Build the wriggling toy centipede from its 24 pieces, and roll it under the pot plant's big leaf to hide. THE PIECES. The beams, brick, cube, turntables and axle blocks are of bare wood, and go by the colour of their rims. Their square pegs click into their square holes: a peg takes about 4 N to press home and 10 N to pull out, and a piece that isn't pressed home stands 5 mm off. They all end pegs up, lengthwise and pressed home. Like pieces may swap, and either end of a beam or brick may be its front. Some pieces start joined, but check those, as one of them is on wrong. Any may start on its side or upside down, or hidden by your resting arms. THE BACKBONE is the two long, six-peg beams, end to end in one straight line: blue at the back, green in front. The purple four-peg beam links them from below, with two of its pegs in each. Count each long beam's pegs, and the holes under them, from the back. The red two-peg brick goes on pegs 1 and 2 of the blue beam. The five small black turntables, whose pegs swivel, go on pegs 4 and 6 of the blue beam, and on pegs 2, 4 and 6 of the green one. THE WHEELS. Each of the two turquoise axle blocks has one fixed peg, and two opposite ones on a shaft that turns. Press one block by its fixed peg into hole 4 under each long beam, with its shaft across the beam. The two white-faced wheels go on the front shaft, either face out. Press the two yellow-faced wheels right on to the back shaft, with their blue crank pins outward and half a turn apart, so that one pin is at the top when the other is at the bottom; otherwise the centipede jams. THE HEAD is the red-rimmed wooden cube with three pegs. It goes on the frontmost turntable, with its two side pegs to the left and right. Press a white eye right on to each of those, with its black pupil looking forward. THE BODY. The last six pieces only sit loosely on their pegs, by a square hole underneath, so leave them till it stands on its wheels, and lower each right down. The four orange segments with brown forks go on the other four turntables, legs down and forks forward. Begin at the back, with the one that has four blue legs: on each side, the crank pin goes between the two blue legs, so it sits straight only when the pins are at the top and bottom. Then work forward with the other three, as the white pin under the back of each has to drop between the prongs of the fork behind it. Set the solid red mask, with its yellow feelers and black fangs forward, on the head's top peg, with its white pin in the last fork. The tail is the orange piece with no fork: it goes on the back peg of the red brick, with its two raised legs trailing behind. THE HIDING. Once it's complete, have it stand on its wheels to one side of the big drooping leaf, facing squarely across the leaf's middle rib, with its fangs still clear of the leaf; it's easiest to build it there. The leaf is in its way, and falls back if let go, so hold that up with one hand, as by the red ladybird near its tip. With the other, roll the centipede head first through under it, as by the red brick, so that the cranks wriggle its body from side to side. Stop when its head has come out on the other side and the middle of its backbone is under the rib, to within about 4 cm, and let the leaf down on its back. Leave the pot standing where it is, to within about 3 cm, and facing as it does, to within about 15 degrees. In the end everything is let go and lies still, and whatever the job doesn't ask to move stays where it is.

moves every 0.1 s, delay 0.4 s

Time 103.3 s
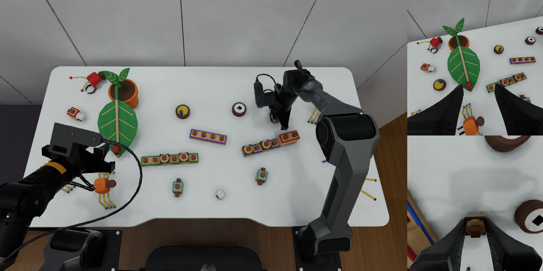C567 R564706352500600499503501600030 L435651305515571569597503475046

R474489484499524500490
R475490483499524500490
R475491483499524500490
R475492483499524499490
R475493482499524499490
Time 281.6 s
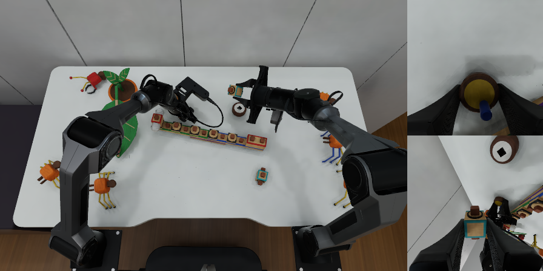C567 R529673359438559551477549416031 L482710358517596522574502433052

R500494503 L511458506502490493490
R501494503 L516454509502486490490
R501494503 L519454509502483487490
R501493503 L521455508500479485490
R501493503 L522456508500478484490
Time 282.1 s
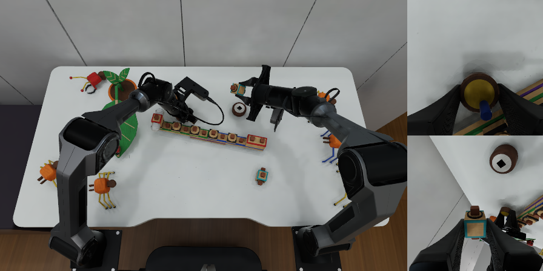C567 R531675361441561552472546415031 L483704355517597517578497437052

R501493503 L522458507499478484490
R501493503 L521460507499478484490
R501493503 L521462508498478483490
R501493503 L521463509498479483490
R500494502 L521464510498479483490
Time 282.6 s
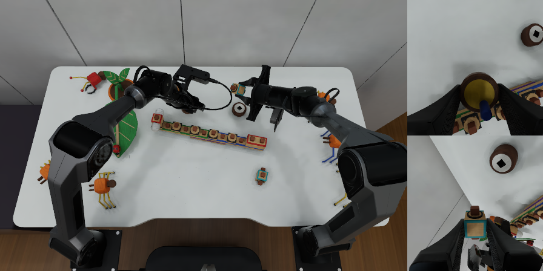C567 R530675361441561553472546415031 L489692355527594520590483459052

R500495501 L521464511498479482490
R500496501 L520465511498479482490
R500496501 L520465512498479482490
R500496501 L520466512497479482490
R500496501 L520467512497479482490
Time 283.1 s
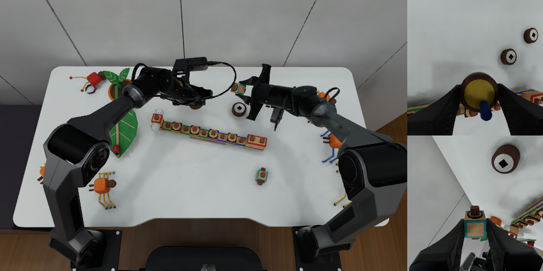C567 R531675362442561553472547416031 L496683354537590521593465487052

R500496501 L521467512496479482490
R500496501 L521467512496479482490
R500496501 L521468512496480482490
R500496501 L521468512496480481490
R500496501 L521468513496481481490
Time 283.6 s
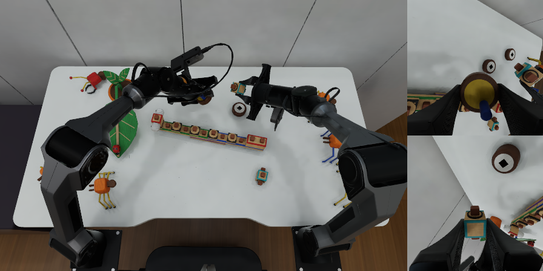C567 R531674362442561553472547416031 L503677355548584524584448517052

R500497500 L520469513496482482490
L516472512498486486490
L515478511500490489490
L513483510501493492490
L513486510502495493490
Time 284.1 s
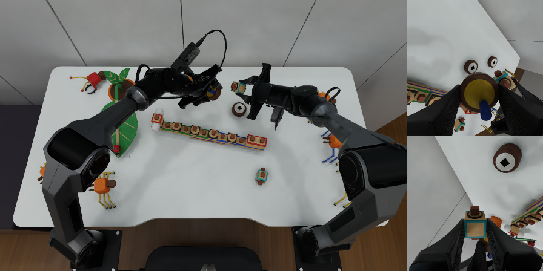C567 R531673362442561554472548417031 L511672356557577528564437543052

L513489510501495494490
L512491510501495495490
L512491510501495495490
L510490509502496495490
L507490509503497496490
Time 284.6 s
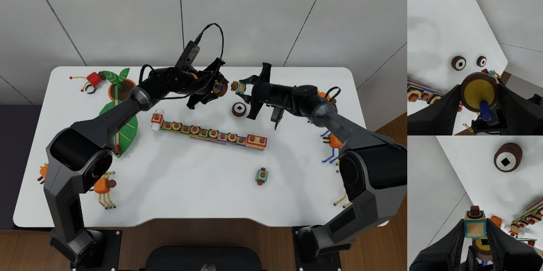C567 R531673362442561554472548417031 L515669357561573530555433551052

L504489509504498497490
L503489509504498497490
L503489509504498498490
L503490509504498498490
L503490509504498498490
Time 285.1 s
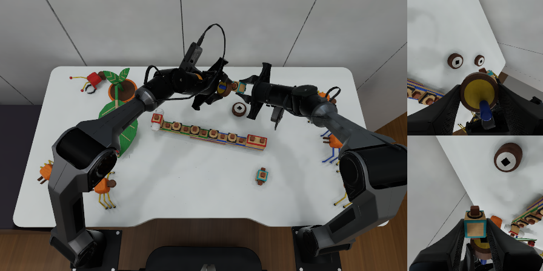C567 R531673362442561554473548417031 L518670357562572531551433554052

L503490509504498498490
L502490509504498498490
L502490509504498498490
L502490509504499498490
L502490508504499498490
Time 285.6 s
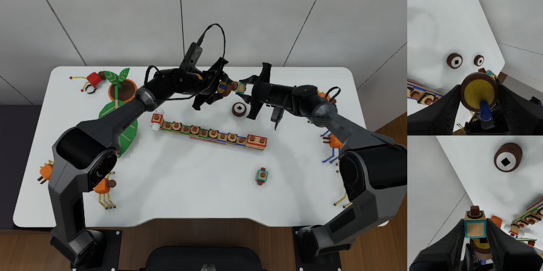C567 R531673362442561554473548417031 L518669357562572531550433554052

L502490508504499498490
L502490508504499498490
L502490508504499498490
L502490508504499498490
L502490508504499498490
L502491508504499499490
L501493506503499499490
L500497503
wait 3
R498500500
R496499499499501501490
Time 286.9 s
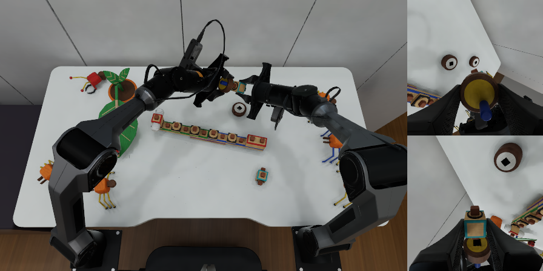C567 R531673362442561554473548417031 L519667359563570534549430553052

R494498498
R494498498
R496498499
hold
hold
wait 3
